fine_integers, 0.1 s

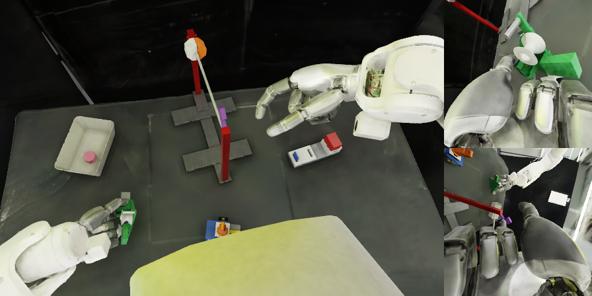R 405 -93 355, -38 78 -49, -82 -5 57, 52, tips -55 -65 201, -52 -127 200, -27 -77 97, -7 -79 92, 11 -86 82. L 373 245 83, 43 -78 -46, -22 40 -89, 45, tips -52 67 197, -53 124 198, -27 78 98, -6 80 93, 13 86 84. Camera 171 32 800, 41 -7 -91, -17 -99 0
40452,-9346,35517,-15634,20140,14579,5192,-5540,-6473,20100,-5167,-12694,20043,-2719,-7689,9666,-739,-7914,9167,1132,-8634,8150,37330,24506,8252,-6203,23985,-14596,4525,-5216,6655,19725,-5258,12389,19751,-2657,7793,9848,-550,7956,9349,1251,8551,8410

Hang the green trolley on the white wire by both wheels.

39450,-8834,35316,-17023,19855,13422,5442,-5543,-6487,20099,-5148,-12651,20039,-2722,-7692,9663,-746,-7925,9154,1132,-8634,8150,37151,23805,8260,-7734,23531,-15348,0,-5217,6651,19725,-5259,12393,19752,-2657,7793,9848,-545,7947,9360,1251,8552,8410
